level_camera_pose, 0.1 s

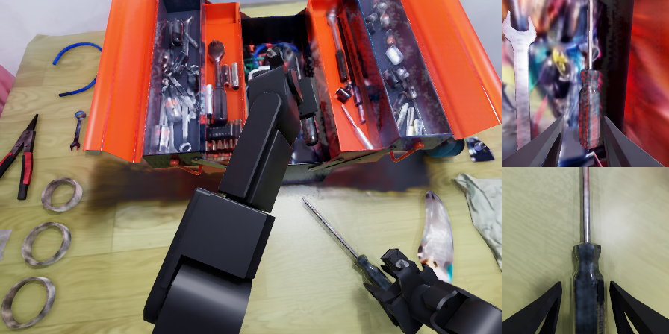R 255 530 -13, -28 89 36, 78 -1 62, 50. L 104 440 325, 41 83 38, 89 -46 6, 40. Camera 556, 0 92 40, 100 0 0
R564633247472589536578499562050 L526610331541583538589454506040

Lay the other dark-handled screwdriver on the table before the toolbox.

R565628245472589536578499562052 L531616333542584534588453507040
